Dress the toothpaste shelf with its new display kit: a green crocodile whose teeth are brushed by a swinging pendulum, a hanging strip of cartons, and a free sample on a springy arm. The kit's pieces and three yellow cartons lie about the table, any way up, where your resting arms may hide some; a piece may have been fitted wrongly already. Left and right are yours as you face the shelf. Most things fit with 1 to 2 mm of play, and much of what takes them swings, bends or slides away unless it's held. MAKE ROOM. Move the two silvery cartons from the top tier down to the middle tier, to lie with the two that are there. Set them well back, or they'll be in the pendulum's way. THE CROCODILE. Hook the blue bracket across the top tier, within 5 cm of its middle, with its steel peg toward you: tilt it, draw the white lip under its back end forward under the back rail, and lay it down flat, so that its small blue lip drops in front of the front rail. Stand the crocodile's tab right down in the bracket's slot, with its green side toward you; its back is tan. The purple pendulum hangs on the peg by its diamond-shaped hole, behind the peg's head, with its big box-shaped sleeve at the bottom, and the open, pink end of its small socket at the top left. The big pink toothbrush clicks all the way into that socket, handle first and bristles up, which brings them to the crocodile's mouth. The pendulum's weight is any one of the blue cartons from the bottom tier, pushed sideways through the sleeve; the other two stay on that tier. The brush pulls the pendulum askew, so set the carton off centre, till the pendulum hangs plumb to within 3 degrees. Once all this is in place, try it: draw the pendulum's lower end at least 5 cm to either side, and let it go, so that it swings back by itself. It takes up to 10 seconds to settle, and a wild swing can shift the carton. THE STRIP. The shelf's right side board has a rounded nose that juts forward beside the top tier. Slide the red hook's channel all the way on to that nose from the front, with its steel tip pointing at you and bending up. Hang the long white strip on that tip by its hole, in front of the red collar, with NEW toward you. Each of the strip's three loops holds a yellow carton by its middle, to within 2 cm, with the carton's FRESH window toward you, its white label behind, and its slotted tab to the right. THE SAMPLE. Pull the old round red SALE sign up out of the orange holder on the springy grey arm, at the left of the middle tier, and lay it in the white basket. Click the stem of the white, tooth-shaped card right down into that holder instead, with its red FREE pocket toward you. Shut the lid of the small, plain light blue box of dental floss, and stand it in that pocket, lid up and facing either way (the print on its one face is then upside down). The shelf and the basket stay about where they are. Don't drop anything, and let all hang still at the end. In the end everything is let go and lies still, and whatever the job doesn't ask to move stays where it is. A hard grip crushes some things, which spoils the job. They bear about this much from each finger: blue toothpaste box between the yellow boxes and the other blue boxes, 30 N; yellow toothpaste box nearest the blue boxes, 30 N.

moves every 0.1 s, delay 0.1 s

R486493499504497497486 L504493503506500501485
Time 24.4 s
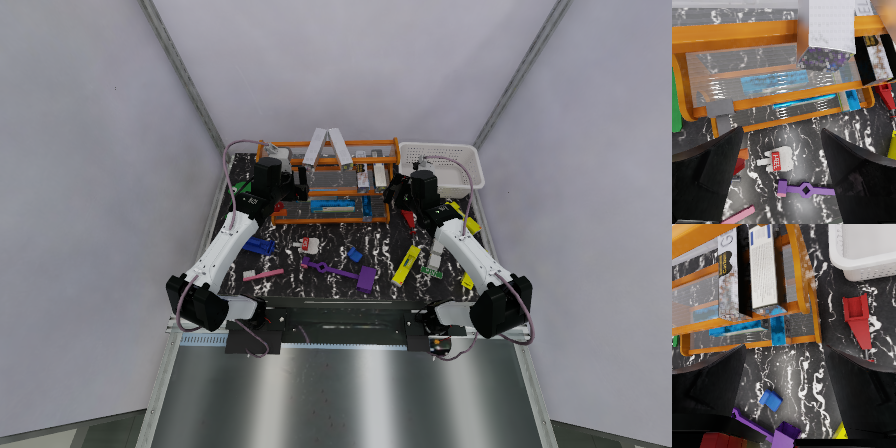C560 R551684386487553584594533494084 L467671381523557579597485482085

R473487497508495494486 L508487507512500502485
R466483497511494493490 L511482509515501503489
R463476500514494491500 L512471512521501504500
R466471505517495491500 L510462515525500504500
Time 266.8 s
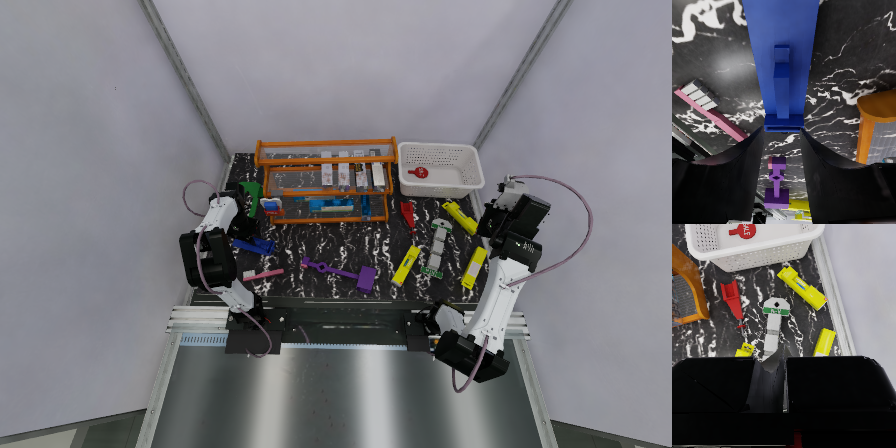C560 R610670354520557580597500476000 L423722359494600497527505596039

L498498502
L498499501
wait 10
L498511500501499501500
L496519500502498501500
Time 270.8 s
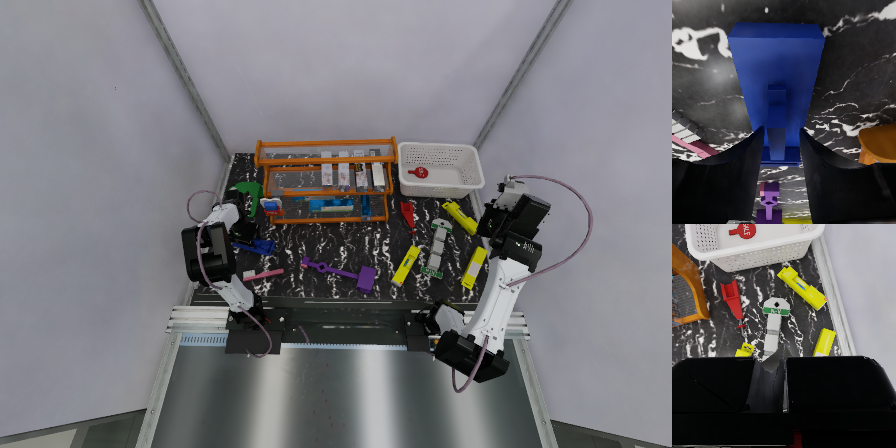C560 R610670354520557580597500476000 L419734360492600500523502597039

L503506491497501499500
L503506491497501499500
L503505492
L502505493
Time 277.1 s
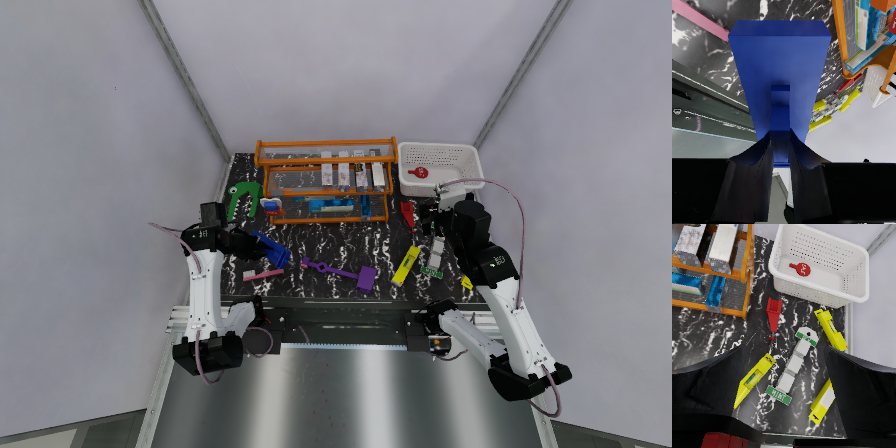C560 R572661355499539592596475512084 L448685331539586533545451575014

R470487507510496488500 L540450483514515482490
R473488508510497488500 L537453487513514483490
R471489509509496487500 L535454498512513483490
R469487509510495487500 L534456507512511483490
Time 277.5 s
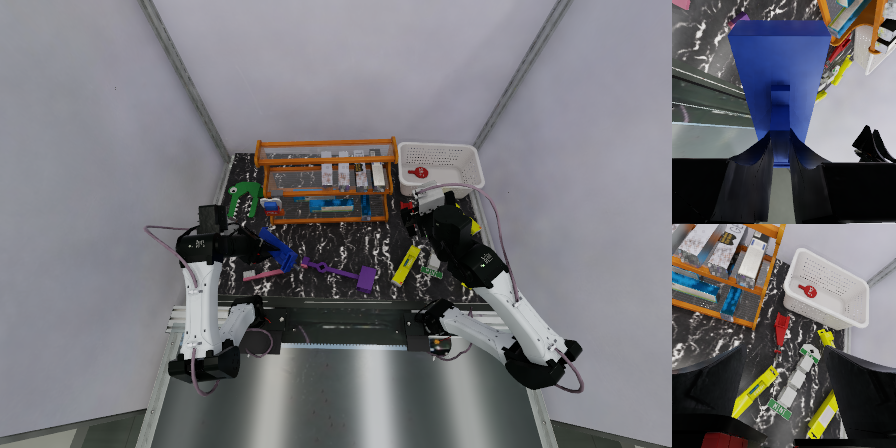C560 R560658356492531595592465519084 L455676327551578536547439564014

R471487507510495488500 L531458513511509484490
R468485507511494488500 L528461521511508486490
R466483507512493488500 L524464527511506487490
R469482506511494490500 L520467527511505489490
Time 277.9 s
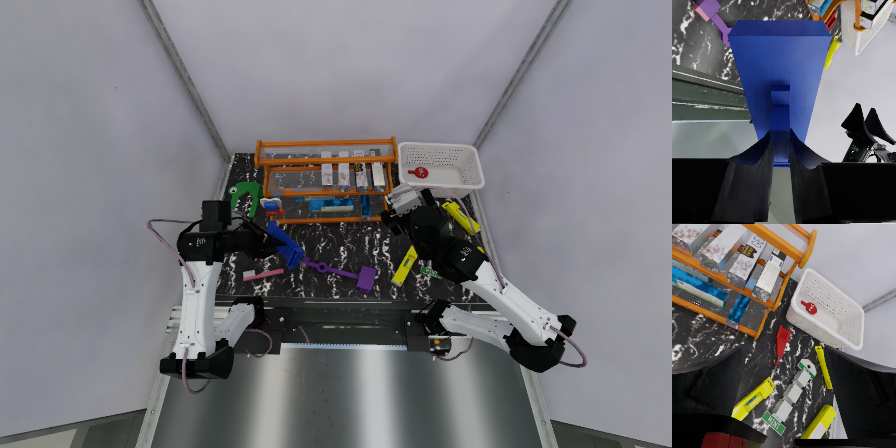C560 R547657357486527595584452526084 L461670330559572537546433558014

R466481506511493490500 L520467528511505489490
R464479506511492489500 L520465527512505489490
R466478505511492490500 L520464524513506489490
R465474505512492491500 L522462529513507489490
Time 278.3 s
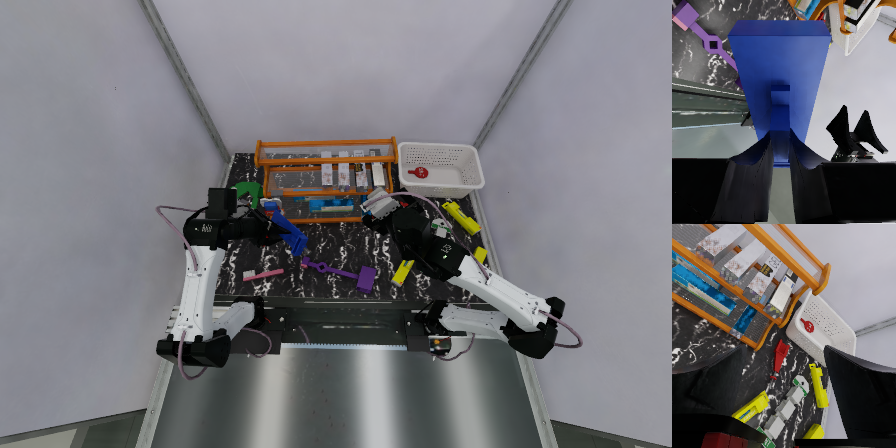C560 R535656358478523595574440532084 L464668338561569537544431557014

R466472504512492493500 L524460535513508489490
R464471504512491493500 L527458541513509488490
R462472504512490492500 L528458543513509488490
R461473504512490491500 L528457541513509487490
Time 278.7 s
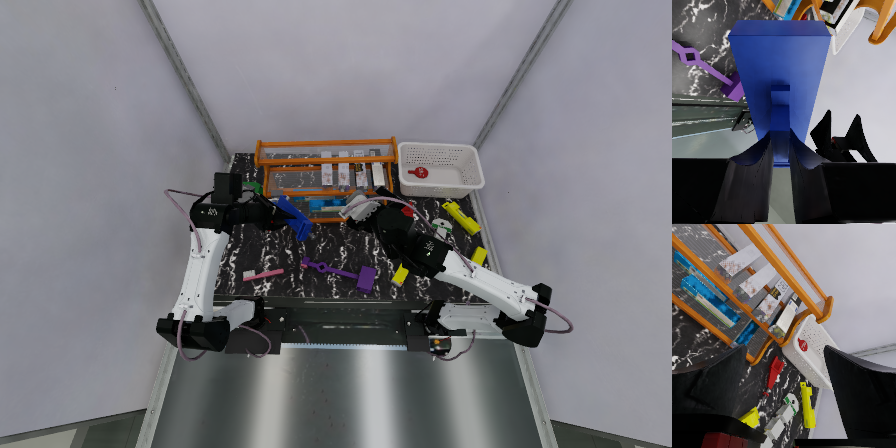C560 R523653359470518594564431534084 L467664349565566538543427554014

R459474503511489492500 L528456539513510487490
R457474502511488492500 L528456538513510487490
R457475501511487492500 L528457538513510488490
R459475501511488492500 L527458534512510488490
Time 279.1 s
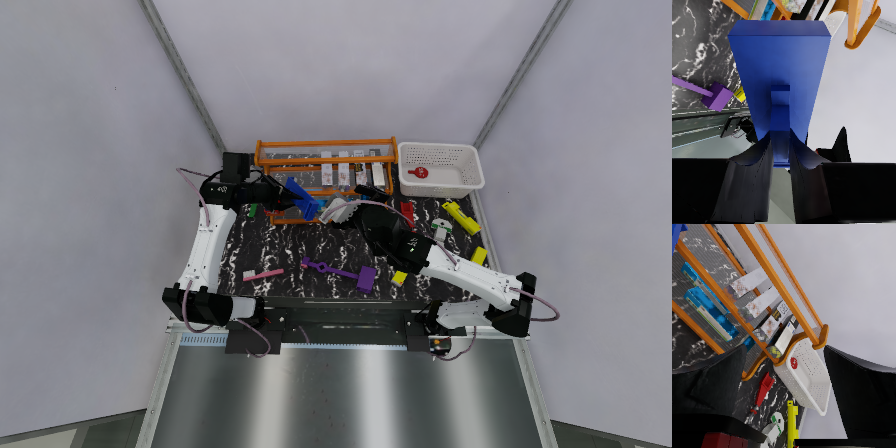C560 R511650361462515591552422534084 L472659363569561539540423549014

R470478500509490495500 L523462523511509489490
R474479500508492496500 L521464517511508490490
R478481499507492497500 L520465513511508491490
R477480499506493498500 L520464513511508491490
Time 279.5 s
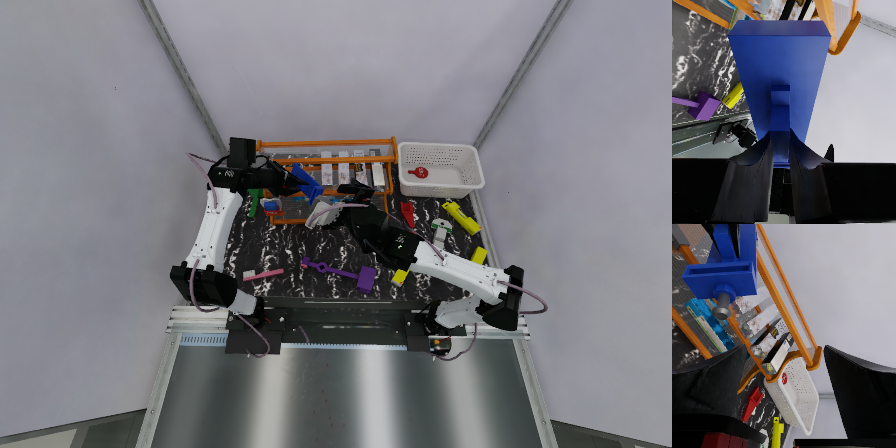C560 R503648361455513589542416533084 L476656372572558539539420546014

R479483498505493498500 L519466512510508491490
R482484498505494498500 L517469509509508491490
R485486498504495499500 L516470506509508491490
R486486498504496499500 L516470504509508492490
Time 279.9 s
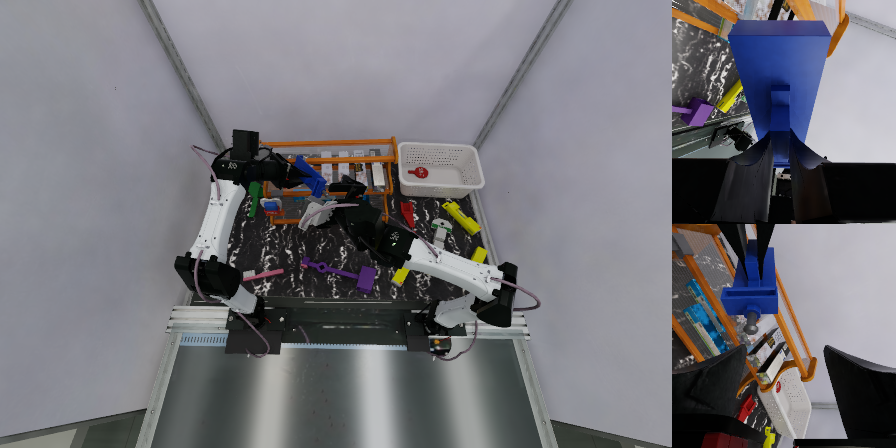C560 R498646362451512587537413533084 L478654377573556539538419544014

R486487497504496500500 L516469503509508492490
R486487497504496500500 L516469503509508492490
R487487497504496500500 L516471502509508492490
R490486498503497501500 L515473499508508492490
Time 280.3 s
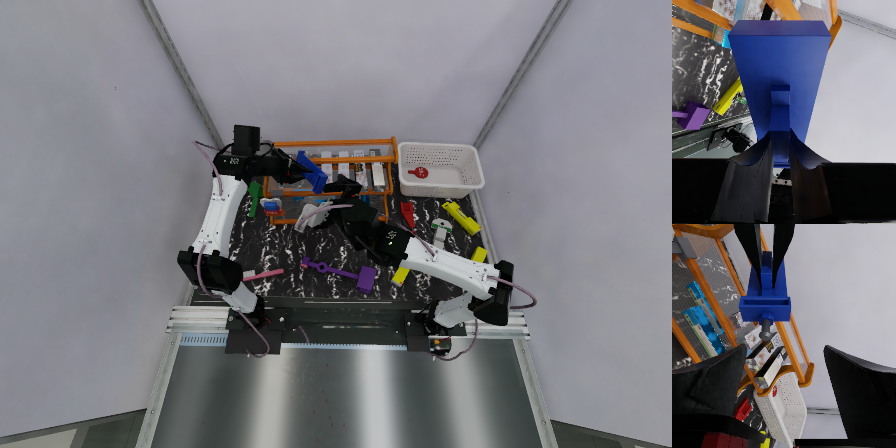C560 R495646362450512585533411532084 L479652380574554539538418542014

R492486498503497502500 L514474497508507493490
R494487498502498502500 L513473495508507493490
R495489497502498502500 L513473494508507493490
R496489498502499503500 L513473495508507493490
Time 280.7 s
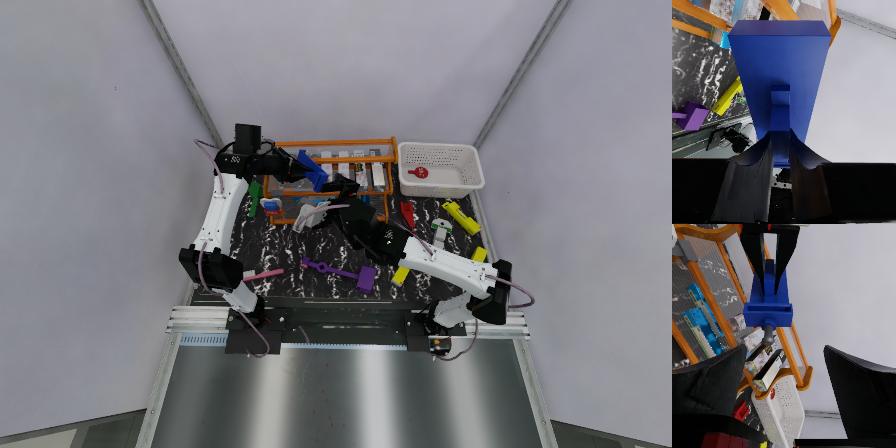C560 R494645362448512585532411532084 L479652381575554539537418542014

R496490498502499502500 L513474495508507493490
R496490498502499502500 L513474494508507493490
R496490498502499502500 L512474494508507493490
R496490498502499502500 L512474494508507493490
R496490498502499502500 L512474495508507493490
R496490498502499502500 L512474494508507493490
R497492498 L512474494508507493490
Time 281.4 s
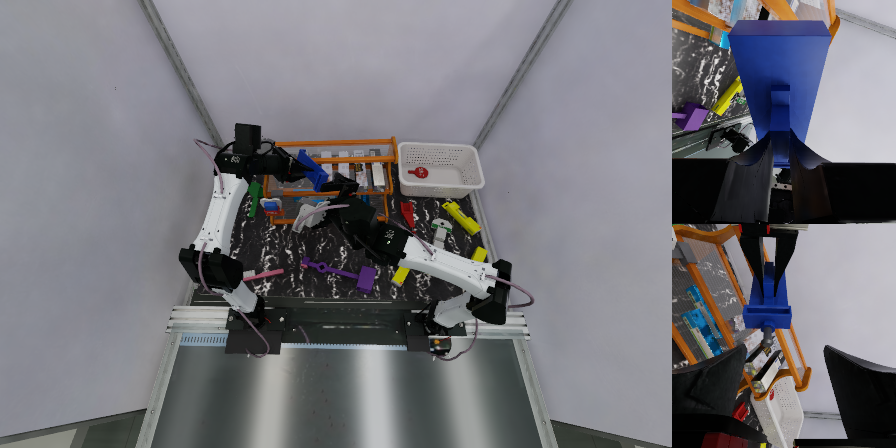C560 R493644361448511585532411531084 L479652381575554539537417542014

R498495499 L512474494508507493490
R499499500 L512475495508507493490
L512474494508507493490
L511476495507506494490
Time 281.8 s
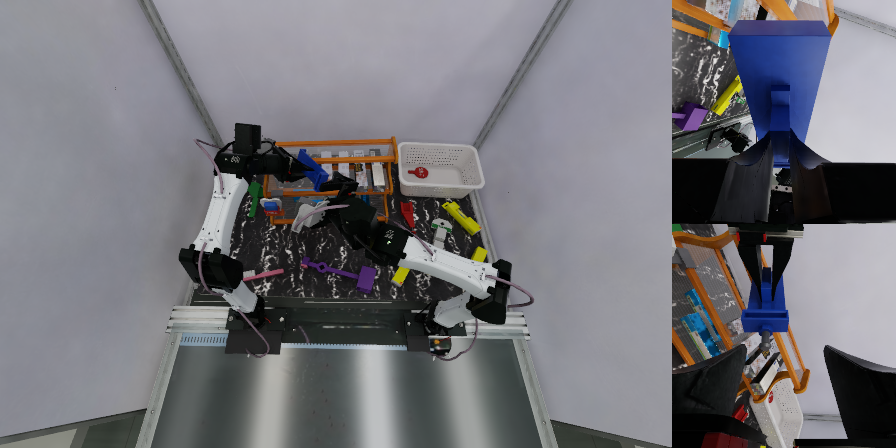C560 R493642361447510584533411531084 L480651381576553539537417541014

L510479495506506494490
L509481495506505495490
L509482495505505495490
L509483495505505495490
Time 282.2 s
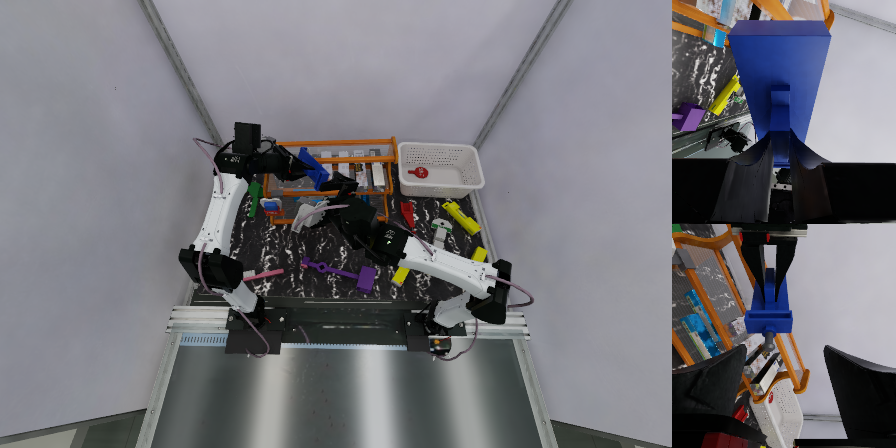C560 R493642361447509584533411531084 L480650381576551539536416540014

L509483495505505495490
L508483495505505495490
L508483495505505495490
L508483495505505495490
L508483495505505495490
R496508509497498503500 L508483495505505495490
R492515516495497505500 L507484496505504496490
R492516517495497506500 L505487497504503497490
R493518519494498505500 L503492498503502498490
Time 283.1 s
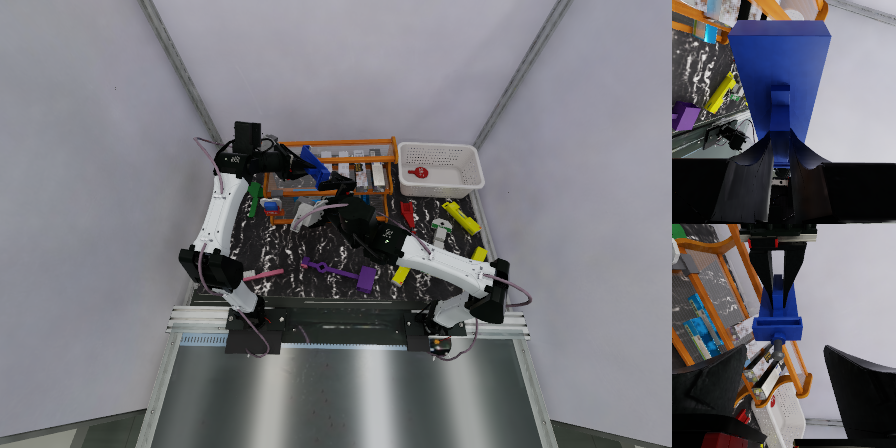C560 R491643363445510583534412532084 L482648381579548538535414537014

R493517517495498504500 L501495498
R494516514495499503500 L500497499
R494513514496499502500 L500498499
R494508513497500502500 L500498499
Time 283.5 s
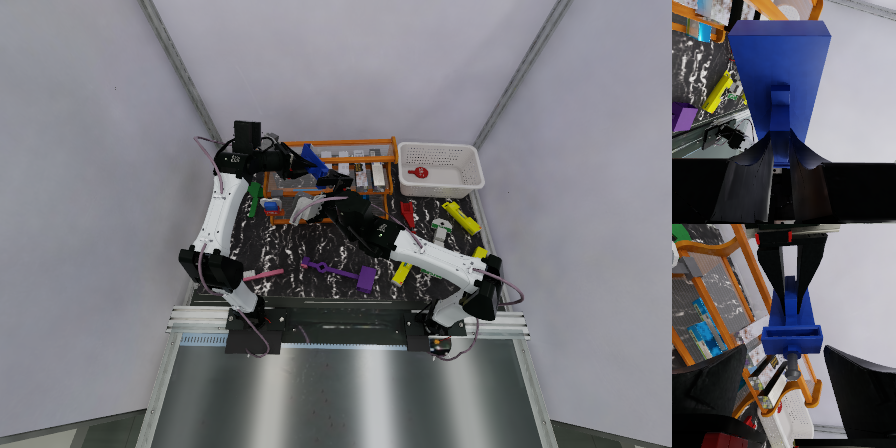C560 R489648367444511582535413536084 L482647380580546537534413535014

R495504512498500502500 L500498499
R496504509 L500498499
R497504508 L500498499
R497504509 L500498499
